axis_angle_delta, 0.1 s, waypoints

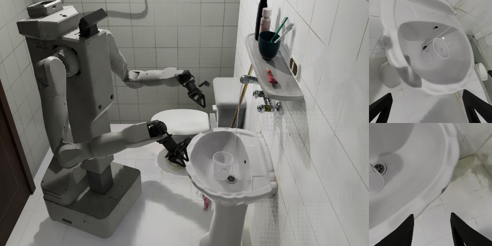R 698 -194 242, 66 2 -75, 3 -100 0, 45. L 608 277 285, 71 -49 -50, -7 -76 65, 89. Camera 1199 -1404 1368, -32 76 -56, 92 38 0

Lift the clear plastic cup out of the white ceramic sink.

right position: 0.7 4.0 -1.0; rotation: -0.63 -0.62 -0.47 1.8; gripper: 4.5
left position: 1.5 -0.4 0.8; rotation: -0.96 0.05 0.27 4.0
